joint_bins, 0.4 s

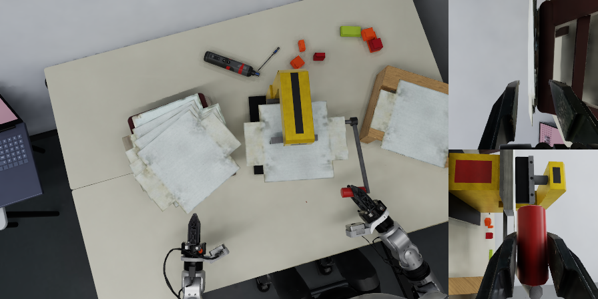R joints -2 -22 10 -33 -69 -3 16, 314 -78 169, 90 44 6, -7 1 100, 26. L joints -18 64 2 43 38 -51 18, 349 337 157, 96 -28 0, 0 -1 -100, 32. Camera 350 260 1261, 14 -4 -99, -26 -97 0

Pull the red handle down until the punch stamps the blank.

84 122 112 104 151 148 193 0 128 128 128 128 128 128 128 99
